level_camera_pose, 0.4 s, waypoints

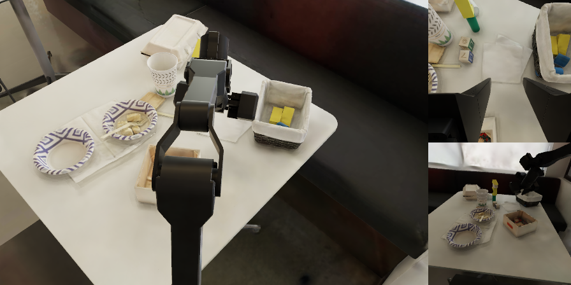R 14 607 606, 11 85 51, 97 1 -22, 46. Camera 737, 0 77 63, 100 0 0
R504652402511585551597501478046

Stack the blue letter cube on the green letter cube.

R479658413514576564598500479047
